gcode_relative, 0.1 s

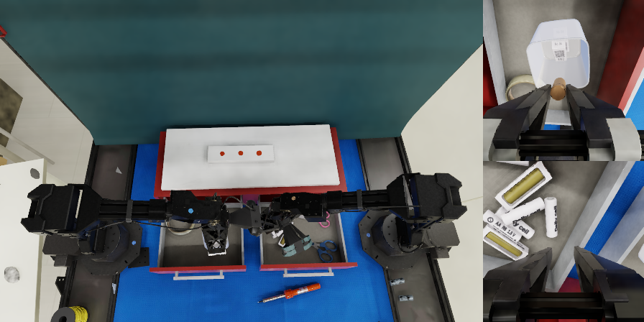R 35 -62 75, -6 13 -99, -41 90 15, 22. L 5 108 157, -1 7 -100, -100 -10 0, 14. Camera -158 30 1012, 41 0 -91, -2 -100 0

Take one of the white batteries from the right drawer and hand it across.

T1 G91 G1 X0.0 Y0.0 Z0.0 A0.0 B0.0 C0.0 S21.0
T2 G91 G1 X0.0 Y0.0 Z0.0 A0.0 B0.0 C0.0 S6.8
